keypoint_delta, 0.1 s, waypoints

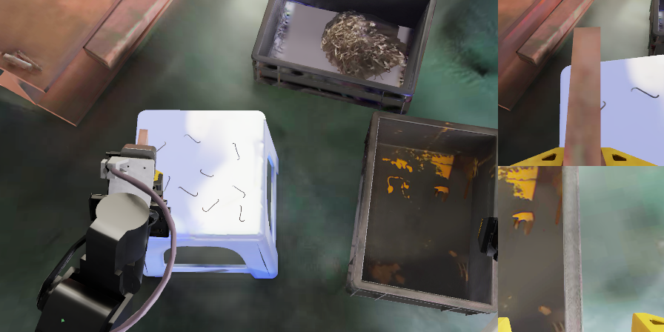R 408 914 212, 10 84 53, 99 -1 -17, 57. L -174 747 258, -1 48 88, 99 12 -5, 14. Camera 1102, -2 94 34, 100 3 0

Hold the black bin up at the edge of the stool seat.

R498507499503503494494504496 L494503497472503498499504495
